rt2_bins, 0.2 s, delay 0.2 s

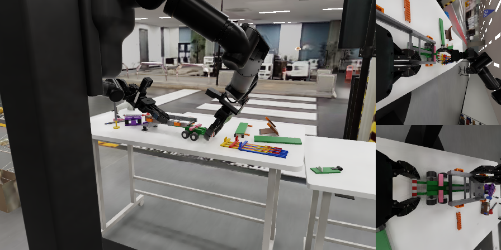R 425 -257 18, 7 52 -85, 99 -14 -1, 60. L 404 -38 81, -12 -88 -47, -99 14 0, 12. Camera -728 -628 412, 89 37 -27, 39 -92 0

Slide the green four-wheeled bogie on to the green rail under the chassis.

0 129 133 128 126 128 128 206 128 129 128 128 128 128 255
